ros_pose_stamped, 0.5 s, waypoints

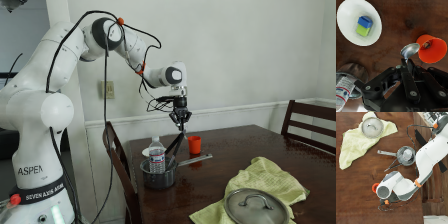R 670 72 156, -12 -12 -99, 95 -30 -8, 11. Camera -107 -636 478, 68 70 -21, 71 -70 -5
pose: {position: {x: 0.6701, y: 0.0719, z: 0.1565}, orientation: {x: 0.801, y: 0.593, z: -0.084, w: 0.013}}
gripper: {position: 0.0110}

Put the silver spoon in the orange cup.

pose: {position: {x: 0.7127, y: 0.0693, z: 0.1763}, orientation: {x: 0.738, y: 0.664, z: 0.073, w: -0.098}}
gripper: {position: 0.0000}
